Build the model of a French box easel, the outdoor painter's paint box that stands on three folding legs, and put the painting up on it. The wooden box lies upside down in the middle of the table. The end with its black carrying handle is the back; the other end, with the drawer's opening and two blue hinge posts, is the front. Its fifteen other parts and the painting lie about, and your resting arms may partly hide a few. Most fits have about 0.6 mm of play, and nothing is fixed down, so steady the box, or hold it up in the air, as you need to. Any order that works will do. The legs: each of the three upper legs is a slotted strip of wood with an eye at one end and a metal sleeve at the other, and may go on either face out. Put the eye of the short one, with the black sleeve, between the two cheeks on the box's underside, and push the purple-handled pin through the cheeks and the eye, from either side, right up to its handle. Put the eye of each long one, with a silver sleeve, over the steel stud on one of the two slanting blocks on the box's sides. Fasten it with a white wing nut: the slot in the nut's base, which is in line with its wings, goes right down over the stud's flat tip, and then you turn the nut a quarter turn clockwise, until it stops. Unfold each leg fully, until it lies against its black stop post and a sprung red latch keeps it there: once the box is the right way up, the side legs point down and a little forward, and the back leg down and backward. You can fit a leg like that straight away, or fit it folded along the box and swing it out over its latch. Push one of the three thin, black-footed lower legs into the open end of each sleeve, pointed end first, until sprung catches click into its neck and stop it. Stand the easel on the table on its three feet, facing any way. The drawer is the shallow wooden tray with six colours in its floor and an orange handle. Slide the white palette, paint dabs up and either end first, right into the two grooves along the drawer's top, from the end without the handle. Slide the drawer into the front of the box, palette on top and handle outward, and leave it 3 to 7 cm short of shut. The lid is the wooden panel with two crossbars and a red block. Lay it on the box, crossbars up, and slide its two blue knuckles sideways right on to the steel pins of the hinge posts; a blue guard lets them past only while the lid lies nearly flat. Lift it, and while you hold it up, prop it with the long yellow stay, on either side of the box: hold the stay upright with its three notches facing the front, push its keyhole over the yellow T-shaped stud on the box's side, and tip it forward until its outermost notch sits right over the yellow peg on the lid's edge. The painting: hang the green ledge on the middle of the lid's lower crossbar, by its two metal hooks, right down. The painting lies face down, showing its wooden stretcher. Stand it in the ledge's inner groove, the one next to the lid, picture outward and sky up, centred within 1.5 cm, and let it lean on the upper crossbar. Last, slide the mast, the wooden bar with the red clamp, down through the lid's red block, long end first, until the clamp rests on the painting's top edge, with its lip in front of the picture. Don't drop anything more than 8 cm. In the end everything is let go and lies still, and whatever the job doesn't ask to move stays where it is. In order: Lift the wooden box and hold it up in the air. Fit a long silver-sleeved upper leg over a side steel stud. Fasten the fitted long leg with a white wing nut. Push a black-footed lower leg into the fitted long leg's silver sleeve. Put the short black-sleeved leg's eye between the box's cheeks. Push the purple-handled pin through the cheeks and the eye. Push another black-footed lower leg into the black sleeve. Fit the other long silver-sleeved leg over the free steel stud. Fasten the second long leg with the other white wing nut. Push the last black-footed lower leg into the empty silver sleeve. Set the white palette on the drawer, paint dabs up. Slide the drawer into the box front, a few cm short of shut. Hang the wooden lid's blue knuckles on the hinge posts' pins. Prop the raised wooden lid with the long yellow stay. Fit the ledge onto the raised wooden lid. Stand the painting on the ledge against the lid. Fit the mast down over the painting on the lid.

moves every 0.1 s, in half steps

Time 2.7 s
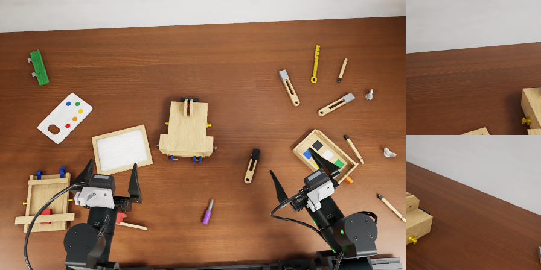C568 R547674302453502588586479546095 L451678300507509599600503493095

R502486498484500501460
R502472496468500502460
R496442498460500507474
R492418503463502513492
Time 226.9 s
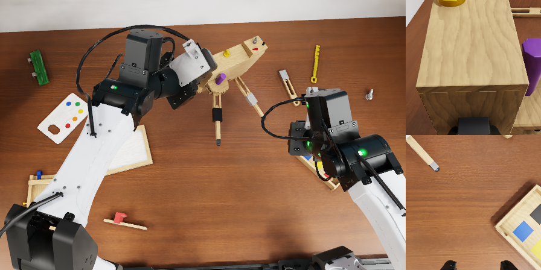C568 R557673318500584554600502496024 L499662346559562552548525416014

R565552479498484498500 L493442509529508532490
R562552475500484498500 L490444507529508532490
R562556473502484496500 L488444507529508534490
R558556470500484496500 L490450507527508532490
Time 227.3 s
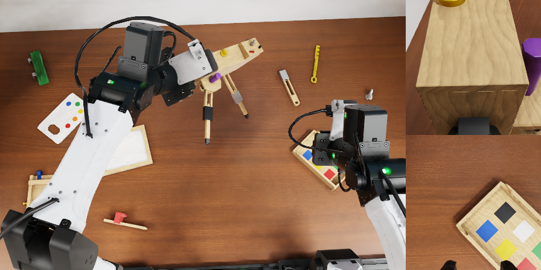C568 R570678315502582558600500496024 L495658346550567554540538416014

R529524490494496506540 L484450503527510538490
R505496512489508519540 L480450502527510542490
R492482531486520529521 L474450502528512548490
R494472547488530533500 L472450500528514550490
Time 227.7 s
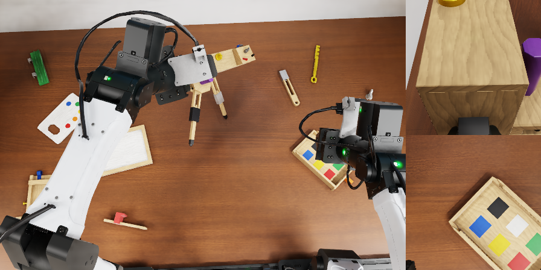C568 R573676316499584554599506492064 L491656344539573556527550417014

R494478549487538535500 L468452500528514552490
R494486549487542535500 L466456501526514552490
R496490550487544535500 L464458497522514554490
R494494551484544533500 L463456495522516554490
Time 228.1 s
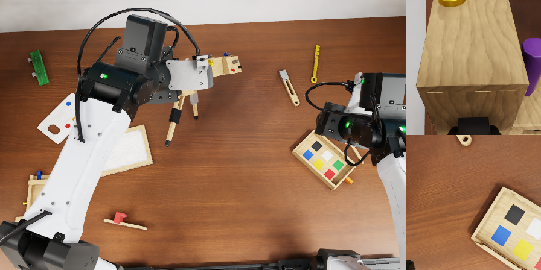C568 R573672324497587548594519471065 L485653342525578558507558419014

R494500551484544533500 L462456497522516554490
R496504552484546533500 L462462495518516555490
R496510550484546531500 L459464491516516555490
R494512553484546531500 L459462491516516555490
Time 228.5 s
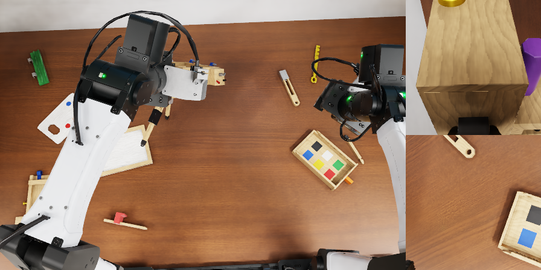C568 R573671333496590543582528450065 L480653340511581558485559421014

R494516553482548529500 L457468489516518555490
R496520552482548529500 L455470487514518557490
R494526553482548529500 L452494482512516555490
R494530553482548529500 L452520472510516553490
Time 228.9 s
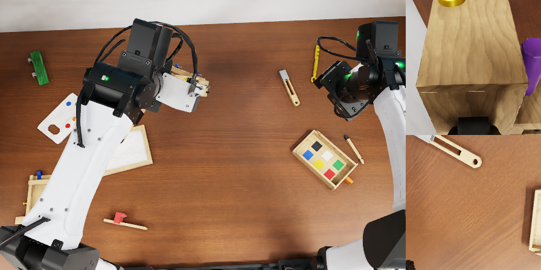C568 R573672341494593537564532430065 L475655339499581559465555424014

R492532553482548527500 L462514477509510539490
R492536551482548525500 L475494484508506527490
R492540549482548525500 L485474493511502517490
R492544549480548526500 L490470495513500513490
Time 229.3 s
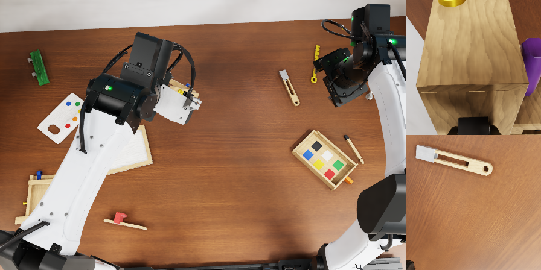C568 R573675349493595532541532415065 L472659337493581558456550425014

R490550547480548524500 L491470493513500511490
R490554547480548524500 L491472493511500511490
R487558543480550522500 L492476495509498509490
R487560543478550522500 L492484499506498506490
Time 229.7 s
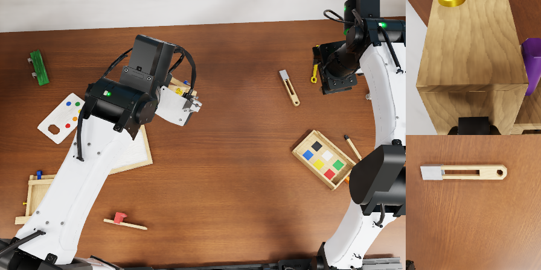C568 R572680357491596526516528405065 L471656336491578562454552428014

R487564539477550520500 L494494500
R489568539477550520500
R489572535477550520500
R486576533477550518500
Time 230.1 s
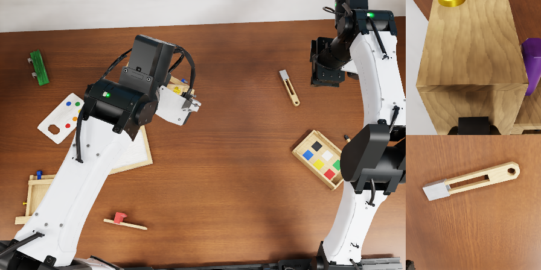C568 R571688363489597520490519402065 L471655336489577563454552428014

R486578529477548518500
R488574523479544516500
R489566517481536513500
R489558511483530511500
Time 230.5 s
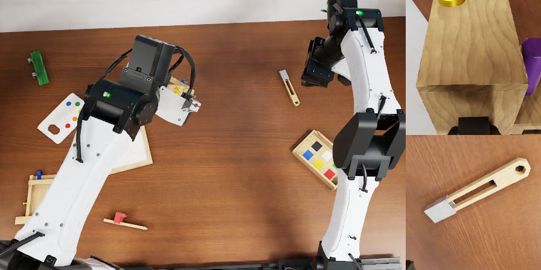C568 R571696367488598515469511406065 L471655336489577563454552428014

R489552509487524509500
R490550505486518507500
R490548503488516507500
R492548503488514507500
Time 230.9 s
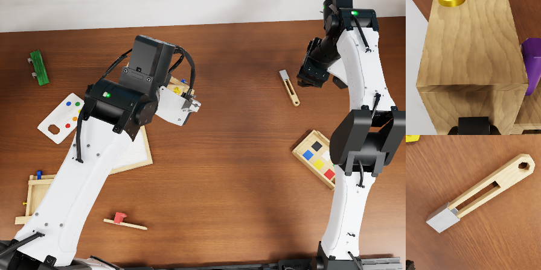C568 R570699368487598514460507409065 L471655336489577563454552428014

R492550501488512507500
R492552503486510507500
R492550501488508507500
R492542501490506507500
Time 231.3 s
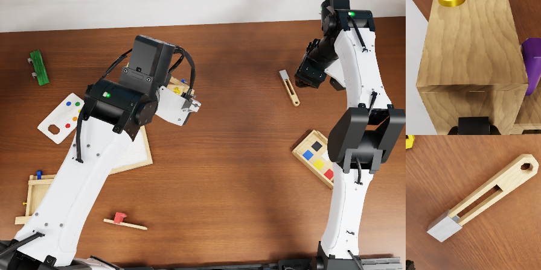C568 R570702369487598512455505411065 L471655336489577563454552428014

R492534497490504505500
R494534496492502505500
R494534496492500505500
R494534494492500505500
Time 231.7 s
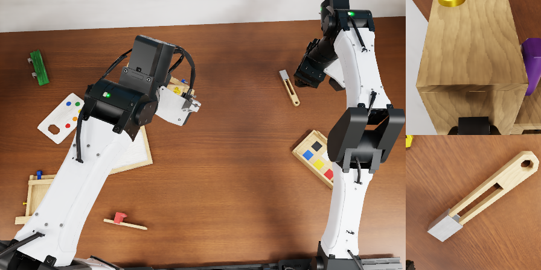C568 R569702370486598512454504412065 L471655336489577563454552428014

R495534492490500503500
R497526492492500503500
R498514496
hold
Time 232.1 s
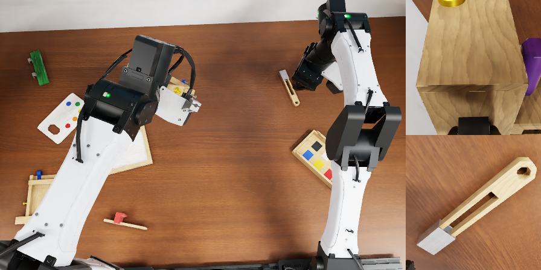C568 R569706369485598509453501411065 L471655336490577563454552428014

hold
hold
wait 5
R494526502
R488548505
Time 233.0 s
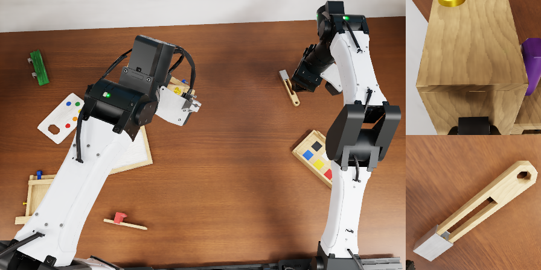C568 R568709369485598508454500411065 L471655336490577563454552428014

R488542501500498500500
R488532501
R492530503
R494530502
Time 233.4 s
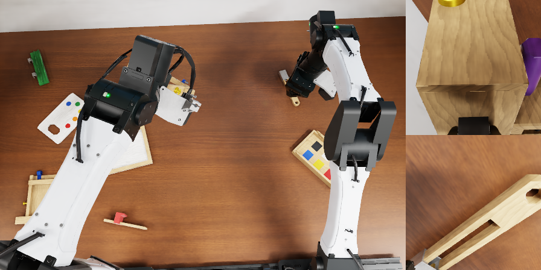C568 R567717369484598508454500411065 L471655336490577563454552428014

R496526500
R496520504
R496518502
R496520502
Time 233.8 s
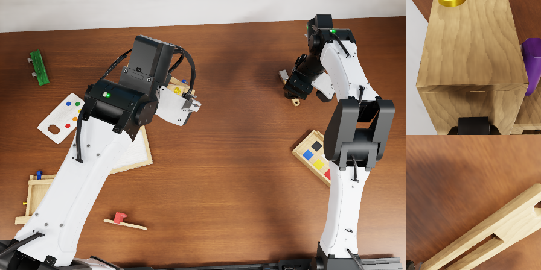C568 R566719369484598509454501411065 L471655336490577563454552428014

R498520500
R498520500
R498524500
R498524498
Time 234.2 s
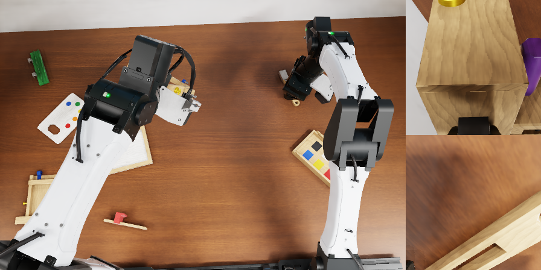C568 R566721370484598509454501411065 L471655336490577563454552428014

R498518500
R498514500
R498510500
R498508502
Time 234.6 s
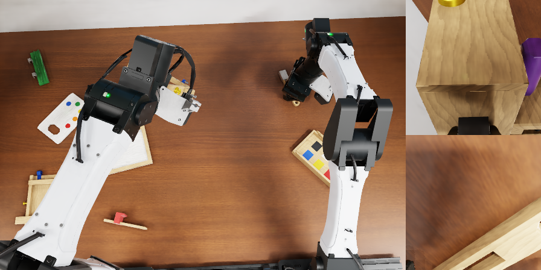C568 R566722369484598508454500411065 L471655336490577563454552428014

R498508502
R500508502
R500504502
hold
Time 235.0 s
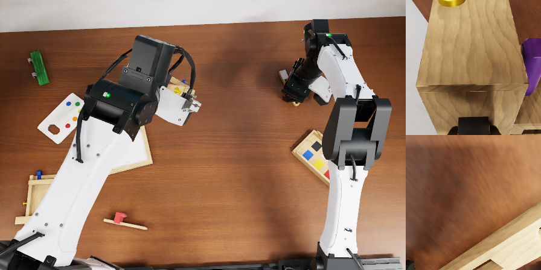C568 R566723369484598508454500411065 L471655336490577563454552428014

hold
hold
hold
hold
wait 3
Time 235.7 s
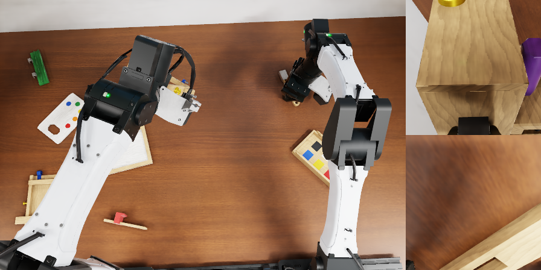C568 R566723370484598508454500411065 L471655336490577563454552428014

R500500500500500502460
R500500500500500502460
R502500498500500500460
R502500498498500500474
